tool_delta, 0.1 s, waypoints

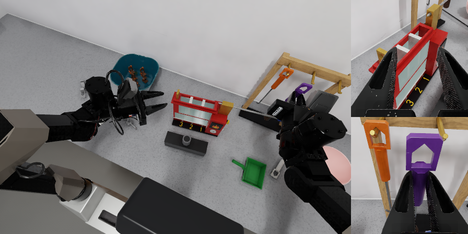R 348 405 257, 40 13 91, 91 0 -41, 15. L -44 448 269, 94 14 31, 31 0 -95, 40. Camera 727, 0 91 42, 100 0 0

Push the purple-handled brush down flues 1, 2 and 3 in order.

R501510501498499499485 L499499500501499499501
